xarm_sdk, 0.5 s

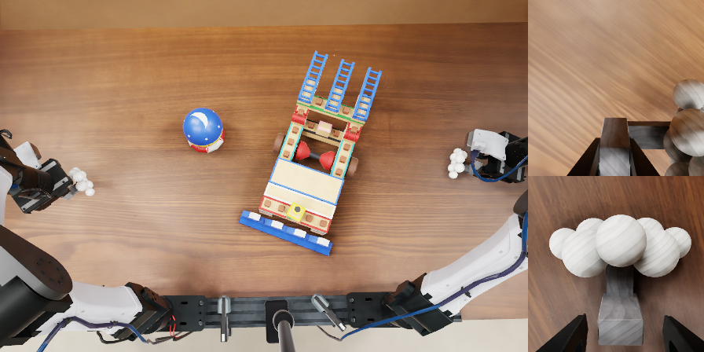R 316 -504 30, 7 16 -99, 94 -35 1, 48. L 258 473 72, 13 10 -99, 62 -78 0, 16. Camera 61 29 780, 30 -1 -95, -2 -100 0
right.set_servo_cartesian([315.7, -504.0, 29.6, 179.5, -9.8, 69.4])
right.set_gripper_position(442)
left.set_servo_cartesian([258.4, 472.7, 71.7, 179.9, -9.6, 38.5])
left.set_gripper_position(145)

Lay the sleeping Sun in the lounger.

right.set_servo_cartesian([314.1, -496.3, 25.3, 180.1, -9.6, 69.3])
right.set_gripper_position(441)
left.set_gripper_position(0)
